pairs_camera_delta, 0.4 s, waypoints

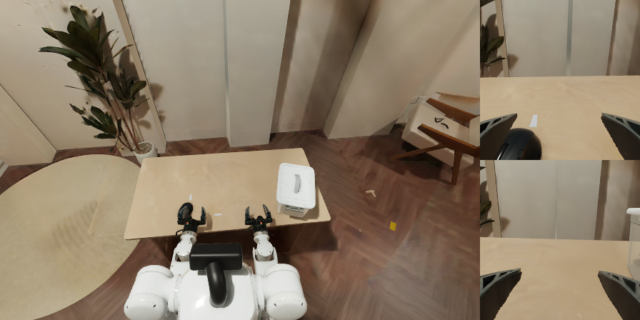R 89 265 1233, -11 -71 69, 99 -8 8, 85. L -258 275 1235, 2 -67 74, 100 1 -1, 85. Camera 1206, 2 -65 -76

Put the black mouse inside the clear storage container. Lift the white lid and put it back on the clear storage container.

R: position x=+0 y=-20 z=-28 rotation rx=-0.8 ry=-6.5 rz=-1.6 | L: position x=-5 y=-2 z=+2 rotation rx=-4.4 ry=+1.8 rz=+2.7
